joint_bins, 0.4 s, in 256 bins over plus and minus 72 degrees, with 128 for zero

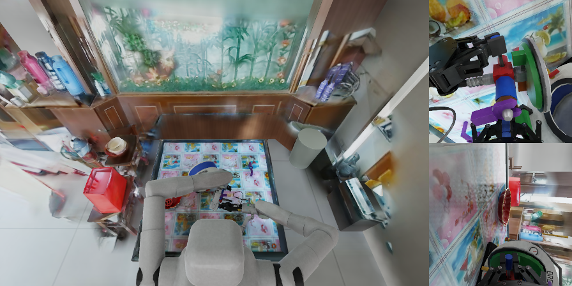R joints 60 52 -101 -92 -42 -25 -23, 376 -21 103, 17 95 -27, 3 27 96, 10. L joints -101 7 111 -77 19 -34 -57, 477 -44 137, 26 -9 -96, 35 94 1, 11. Camera -72 14 1237, 64 0 -77, 2 -100 1

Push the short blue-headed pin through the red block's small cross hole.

129 126 128 132 129 126 127 0 128 128 128 128 128 128 128 0
